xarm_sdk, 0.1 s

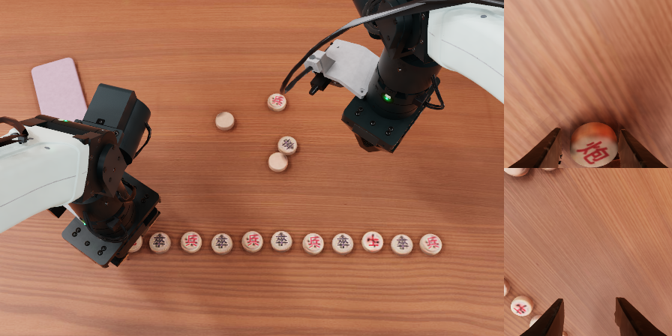R 342 -124 99, 7 3 -100, 81 -59 4, 35. L 232 183 13, 1 -2 -100, 83 -56 2, 33. Camera -7 20 707, 44 1 -90, 1 -100 0
right.set_servo_cartesian([342.3, -123.7, 99.3, 177.5, -3.7, 53.9])
right.set_gripper_position(325)
left.set_servo_cartesian([231.7, 183.1, 13.5, 178.8, 0.6, 55.9])
left.set_gripper_position(309)

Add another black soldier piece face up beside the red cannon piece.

right.set_servo_cartesian([368.2, -48.2, 91.3, 178.4, -5.6, 45.5])
right.set_gripper_position(387)
left.set_servo_cartesian([236.7, 182.3, 23.4, 176.7, -0.2, 55.9])
left.set_gripper_position(355)
